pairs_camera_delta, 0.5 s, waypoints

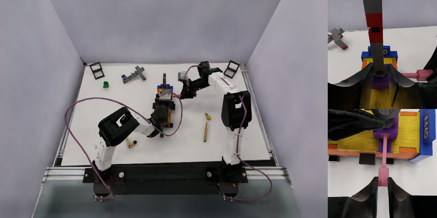R 101 -76 1038, -82 30 48, 0 -85 52, 16. L 6 -86 1004, 7 -90 43, 100 6 -5, 26. Camera 961, -1 -51 -86

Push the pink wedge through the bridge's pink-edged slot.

R: position x=-2 y=+1 z=+0 rotation rx=+0.7 ry=-0.1 rz=-0.2 grip=-16 | L: position x=+0 y=+0 z=+0 grip=+1
